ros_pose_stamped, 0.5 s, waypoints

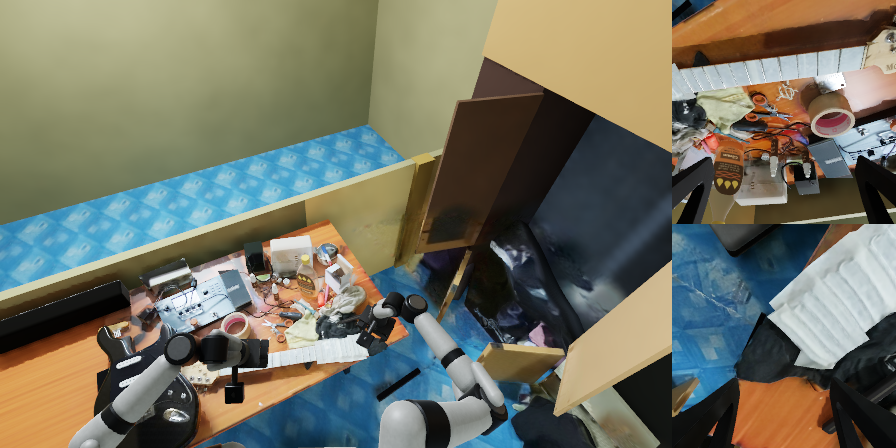R 428 -175 102, -12 13 -98, 54 84 4, 57. L 308 187 259, 31 0 -95, 0 100 1, 89. Camera -72 -32 1179, 68 -3 -73, -3 -100 1
right_pose: {position: {x: 0.4279, y: -0.1748, z: 0.1024}, orientation: {x: -0.280, y: -0.956, z: -0.045, w: 0.077}}
right_gripper: {position: 0.0568}
left_pose: {position: {x: 0.3077, y: 0.1874, z: 0.2587}, orientation: {x: 0.001, y: 0.987, z: 0.002, w: 0.159}}
left_gripper: {position: 0.0891}

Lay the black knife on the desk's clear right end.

right_pose: {position: {x: 0.5088, y: -0.1658, z: 0.1017}, orientation: {x: -0.419, y: -0.900, z: -0.066, w: 0.100}}
right_gripper: {position: 0.0427}
